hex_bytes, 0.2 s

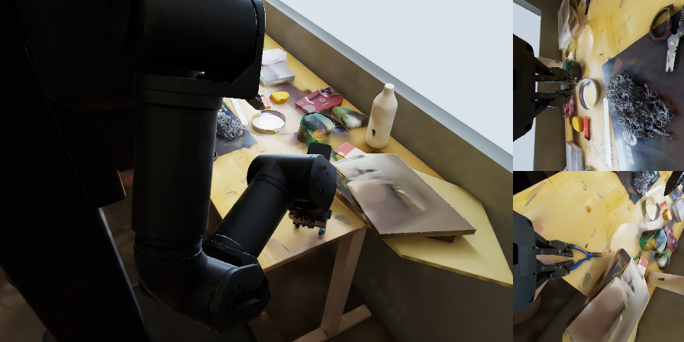R 135 762 645, 17 87 46, 95 -2 -31, 8. L 18 694 1048, 66 75 10, -19 4 98, 8. Camera 783, 0 68 74, 100 0 0

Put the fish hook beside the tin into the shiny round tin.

800800800800800800EB77DE78E8607F693E8A0DCE
